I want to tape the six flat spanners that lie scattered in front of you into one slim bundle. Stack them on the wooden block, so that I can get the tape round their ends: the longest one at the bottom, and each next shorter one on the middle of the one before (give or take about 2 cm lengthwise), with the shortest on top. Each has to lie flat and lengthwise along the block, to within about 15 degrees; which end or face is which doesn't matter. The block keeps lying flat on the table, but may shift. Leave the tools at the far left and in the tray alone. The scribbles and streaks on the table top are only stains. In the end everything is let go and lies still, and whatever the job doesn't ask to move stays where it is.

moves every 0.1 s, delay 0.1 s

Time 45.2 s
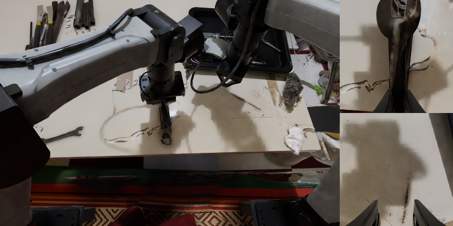C567 R541618329500600500546500589034 L495619312500600501599499517013

R501499500 L501503495500505500490
L502504496500505500490
L501505496500504500490
L501505495500503500490
L501505495
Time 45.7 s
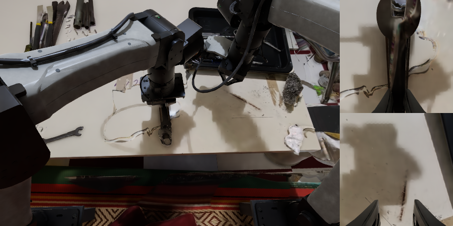C567 R541618329501600500545500589034 L495622312500600501599499514013

L501503495
L502501496
L502500496
L502499496
L502499496
L502499496
L501499496
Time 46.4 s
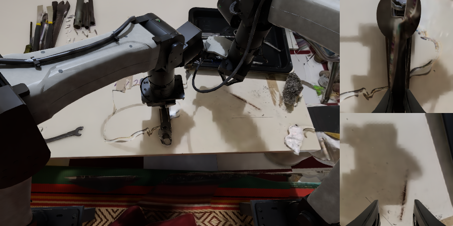C567 R541618329501600500545500589034 L495623311500600501599500513013

L501499497
L501497499
L501496500
L501496501
L501497501
L500497501
L500497501
L500497501
L500497500
L500497500
L500499501
L500501501500501500490
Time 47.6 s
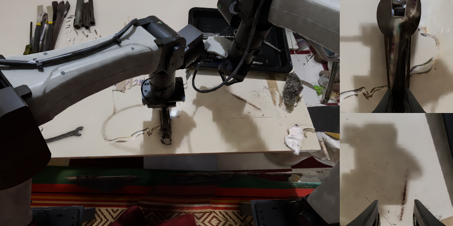C567 R541618329501600500545500589034 L496623311500600500599500512013

L500503501
L500505501499501501490
L500507501
L500508501498500502490
L499509501
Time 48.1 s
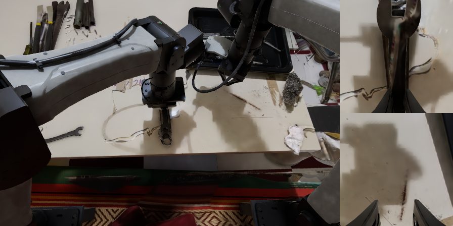C567 R541618329501600500545500589034 L496623311500600501599500511013

L500510501
L500510501
L499510501498500502490
L500510501
L500510501498500502490
L500508501
L501502502
L501498503
L501499502
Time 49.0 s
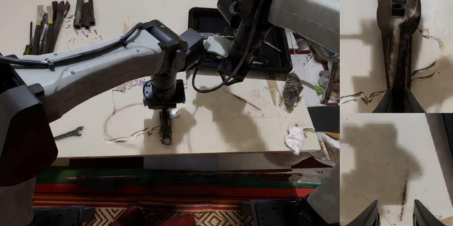C567 R541618329501600500545500589034 L496626311499600499599501511013

hold
hold
L500499501500500500534
L499499501500500500534
L499500500500500500523
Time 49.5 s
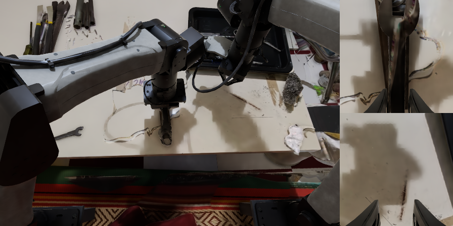C567 R541618329501600500545500589034 L496625311499600500599501510045

L498501499
L498501499
L498501499
L499492499501500499500
L499483498503500498500
L499473499503500498500
L498462499503499498500
L494458501504503496500
L490458503507508494500
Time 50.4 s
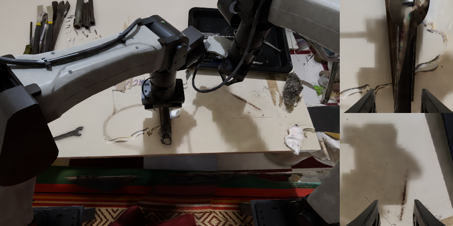C567 R541618329501600500546500589034 L495622310497600497599503510045

L477467498506514495500
L462478493505518498500
L467488494504516499500
L466491493504516500500
L463492492504516500500
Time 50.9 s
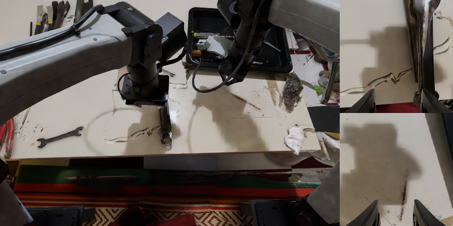C567 R541618329501600500546500589034 L485615308501600501600500493045

L455491491504517500500
L467490495504513500500
L468491495505514500500
L464494493504515501500
L455494489504517501500
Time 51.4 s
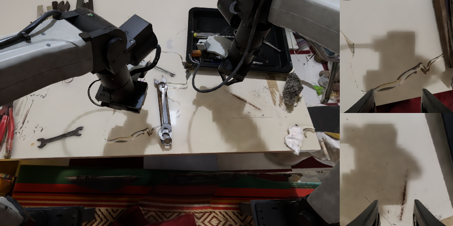C567 R541618329501600500546500589034 L471615304500600501597500476045

L468492494505513500500
L468492494505514500500
L465495493504515501500
L456496489503516502500
L469495493504513501500
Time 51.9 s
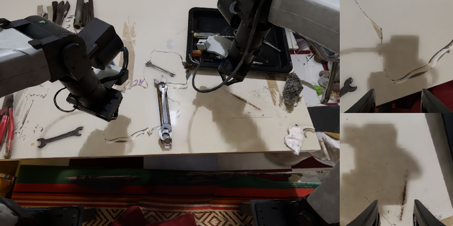C567 R541618329501600500546500589034 L456614301501600503592501461045

L469496493504514501500
L465497492504516501500
L456498489504517501500
L470497492504514501500
L471501492504515501500
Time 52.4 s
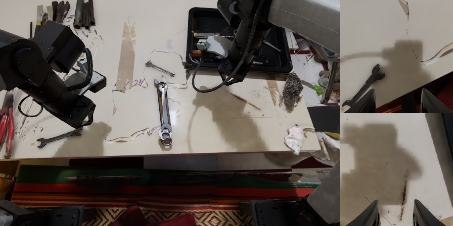C567 R541618329501600500546500589034 L442613298501600505585502448045

L467508490503516501500
L459511487502518502500
L461514488503521502500
L465517489503523502500
L473516490503521502500
